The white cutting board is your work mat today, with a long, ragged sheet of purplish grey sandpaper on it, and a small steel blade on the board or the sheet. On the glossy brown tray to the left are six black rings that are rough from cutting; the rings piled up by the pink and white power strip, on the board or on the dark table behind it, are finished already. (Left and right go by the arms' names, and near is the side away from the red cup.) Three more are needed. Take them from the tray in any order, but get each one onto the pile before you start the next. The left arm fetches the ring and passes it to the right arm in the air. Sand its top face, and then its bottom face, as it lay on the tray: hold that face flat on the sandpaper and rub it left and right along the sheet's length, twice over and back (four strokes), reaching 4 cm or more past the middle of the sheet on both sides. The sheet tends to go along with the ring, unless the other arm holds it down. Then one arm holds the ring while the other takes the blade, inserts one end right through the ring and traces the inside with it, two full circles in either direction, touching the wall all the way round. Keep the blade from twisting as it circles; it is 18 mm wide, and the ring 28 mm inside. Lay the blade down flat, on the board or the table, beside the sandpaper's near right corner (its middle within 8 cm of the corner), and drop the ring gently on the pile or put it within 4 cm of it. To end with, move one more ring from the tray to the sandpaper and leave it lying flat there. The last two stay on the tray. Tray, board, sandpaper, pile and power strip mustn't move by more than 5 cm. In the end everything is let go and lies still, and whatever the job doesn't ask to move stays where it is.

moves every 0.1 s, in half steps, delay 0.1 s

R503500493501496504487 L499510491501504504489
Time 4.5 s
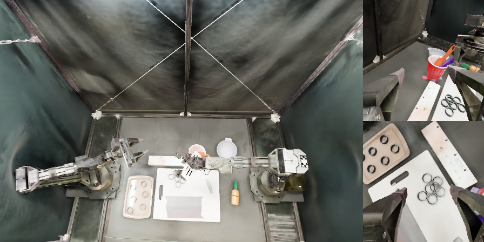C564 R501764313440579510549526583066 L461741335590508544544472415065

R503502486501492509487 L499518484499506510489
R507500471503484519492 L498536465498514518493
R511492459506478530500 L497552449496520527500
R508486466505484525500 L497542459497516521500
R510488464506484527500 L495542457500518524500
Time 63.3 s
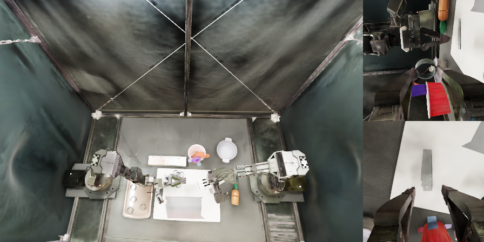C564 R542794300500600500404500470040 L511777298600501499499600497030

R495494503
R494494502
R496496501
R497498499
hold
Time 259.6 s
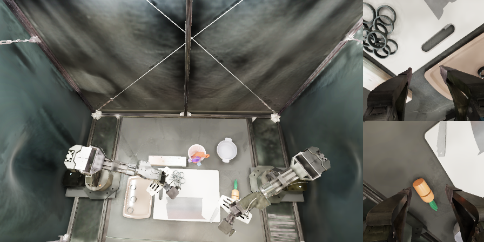C564 R564773266501600500419501559052 L475788295500600503442502419043

L429504463499492498508
L451502473
L451506473
L439510471500496500500
L429514463500496500500
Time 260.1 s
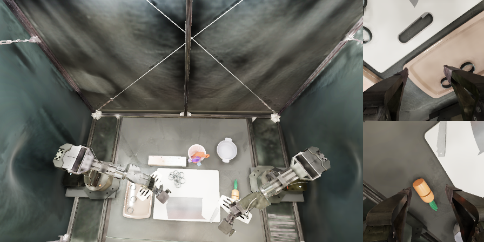C564 R564773266501600500419501559052 L463788289501600503446502416053

L451510473
L450514476
L446518476
L443518473
L450516476
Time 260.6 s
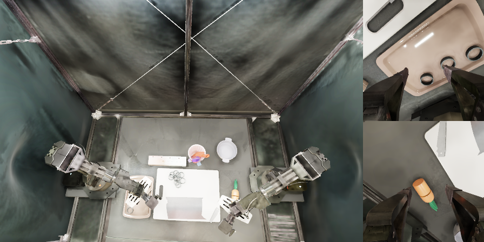C564 R564773266501600500419501559052 L451791282501600502447503415053

L468512485
L473512489
L476512492
L477510491501502502500
L480510492
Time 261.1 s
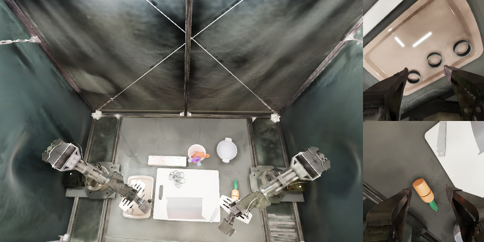C564 R564773266501600500419501559052 L444792278501600502447503416053

L481510493
L482510495
L485510496501502502500
L489508498
L490508499
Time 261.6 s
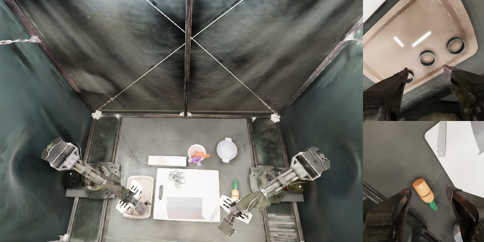C564 R564773266501600500419501559052 L441793276501600502445503416053

L493506500
L496506501
L496506501
L497506502
L497506502
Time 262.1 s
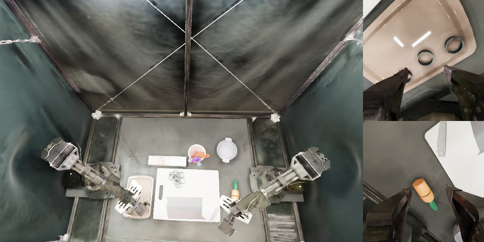C564 R564773266501600500419501559052 L440794276501600502445503417053

L497504502
L497504502
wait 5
L502504499
L500510500
L500522500
L500530500
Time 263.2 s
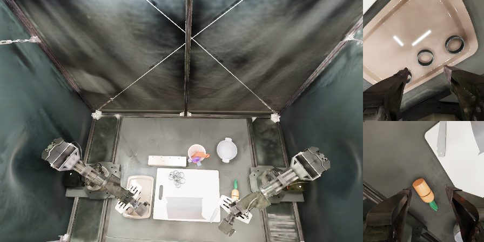C564 R564773266501600500419501559052 L439795276501600503445503417053

L498536501
L500536500
L499532498
L500526500
L500516500
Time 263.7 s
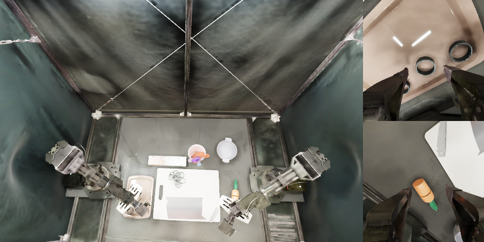C564 R564773266501600500419501559052 L439802276501600503445503416053

L500508500
hold
hold
hold
hold
L500500500500500500470
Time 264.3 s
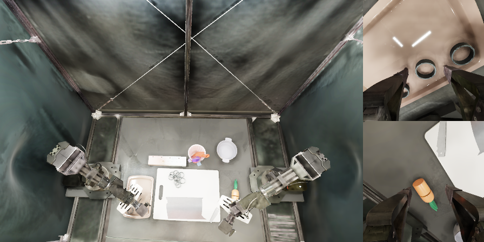C564 R564773266501600500419501559052 L439804276501600503445503417053

L500500500501500502470
L500500500501500502482
L500498500500500500493
L502498499500500500493
L502498499500500500493
L502486499
L502476499
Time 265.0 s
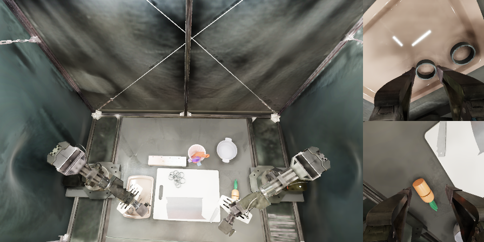C564 R564773266501600500419501559052 L438804276500600503445503417031

L513456494
L522442493
L548448489498498497490
L570460486499496498490
L570472489497494499504
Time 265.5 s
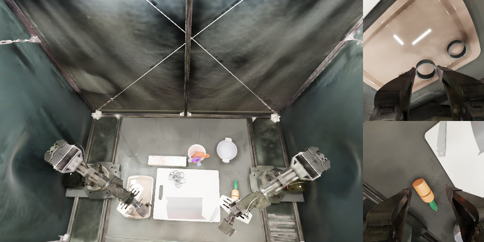C564 R564773266501600500419501559052 L442796276499600504445503416031

L574480489
L581484489499498498490
L590486487
L565488493499498498504
L565490493
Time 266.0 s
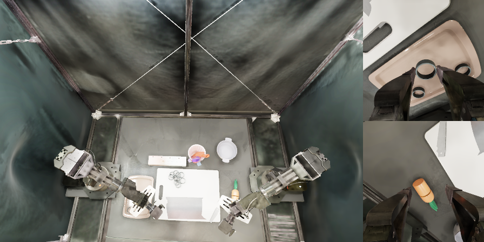C564 R564773266501600500419501559052 L458793273498600504447503415031

L575490490499500498490
L590490487
L565492493499500498504
L567492491
L577496492498502497490
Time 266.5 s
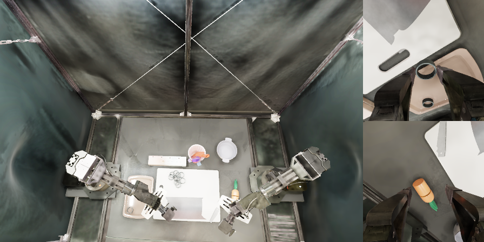C564 R564773266501600500419501559052 L471793271497600505448502415031

L590496490
L566492494498500497504
L566494494498502497500
L568496490497502495490
L570496494498502494490
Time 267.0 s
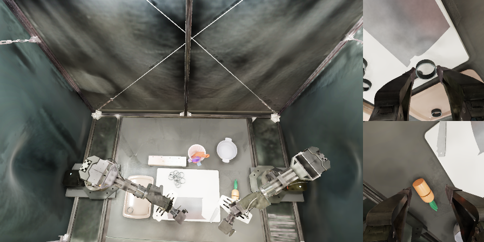C564 R564773266501600500419501559052 L485795269497600504446502416031

L562494495498502494504
L548492496
L542490498497502495490
L538488499497502495490
L534488501497500495504
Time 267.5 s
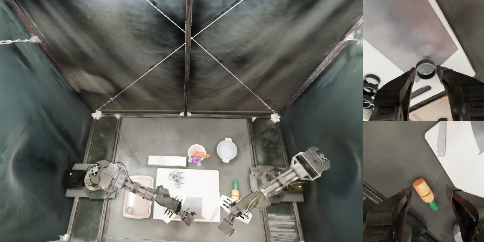C564 R564773266501600500419501559052 L494797267497600504445502416031

L531488499498500494500
L531488499498500494490
L529486497498500494490
L528486498497500495504
L524484500498500494500
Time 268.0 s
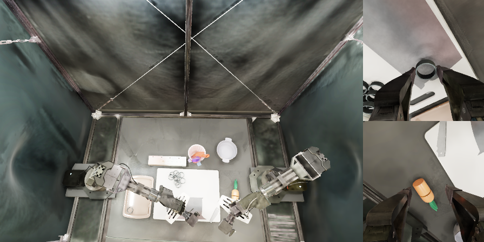C564 R564773266501600500419501559052 L498798266498600504445502416031

L519484504498500494490
L517482503498502494490
L516482502497502495504
L513482501
L514482503498500494490
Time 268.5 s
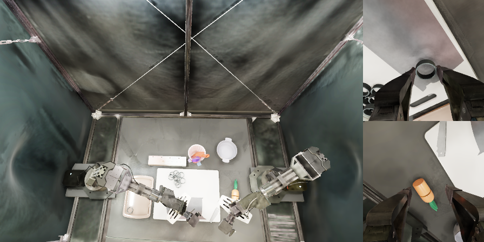C564 R564773266501600500419501559052 L499798266498600504445502417031

L510484501
L509486499498500497504
L504488499
L503490501499500498490
L502492499
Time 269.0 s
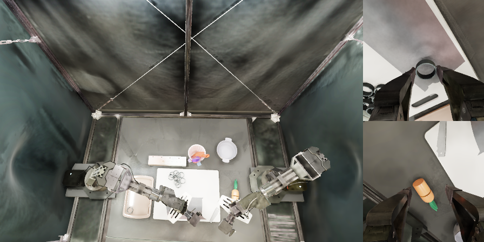C564 R564773266501600500419501559052 L501797267499600503445502417031

L502496499500500500504
L499498498
L499500498500500500490
hold
L500500500500500500504
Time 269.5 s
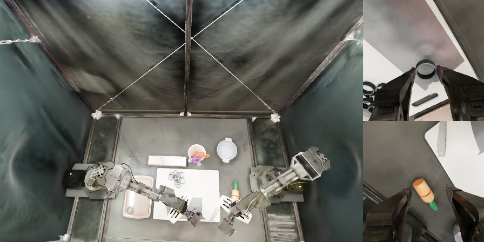C564 R564773266501600500419501559052 L501797267500600503445502417031

hold
L500506500500500500490
L499510498
L498520501500500500504
L497532502
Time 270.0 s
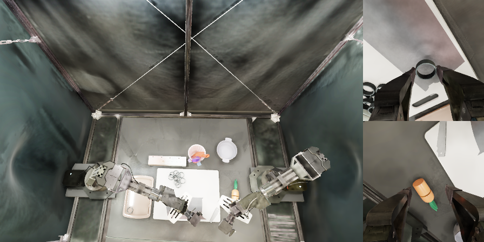C564 R564773266501600500419501559052 L502797266501600503445502417031

L494542502501500502490
L491550501
L489546505502500506504
L488540503502500506500
L489530505502500506490
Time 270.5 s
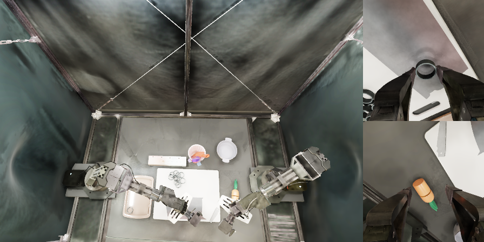C564 R564773266501600500419501559052 L503800266503600502445503417031

L486528504502500506490
L488524503502500506504
L488524503503500505500
L488522503503500505514
L489522505502500506512
